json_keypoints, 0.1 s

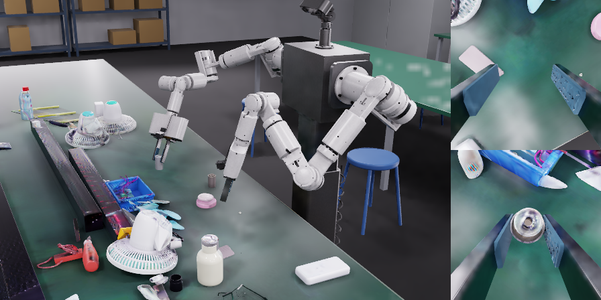R 551 -313 106, 40 31 -86, 62 -79 0, 32. L 449 199 157, 23 -14 -96, -50 -86 0, 63. Camera 991 1675 880, -32 -88 -34, -94 34 0
{"right": {"points": [503.4, -350.8, 209.8, 535.0, -293.0, 106.2, 567.0, -333.8, 106.2]}, "left": {"points": [421.4, 215.1, 273.2, 428.0, 163.0, 157.6, 469.7, 234.6, 157.4]}}

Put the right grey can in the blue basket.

{"right": {"points": [503.0, -351.4, 224.2, 537.2, -296.2, 120.9, 564.2, -330.8, 120.7]}, "left": {"points": [421.5, 215.0, 273.2, 428.1, 162.8, 157.6, 469.8, 234.4, 157.4]}}
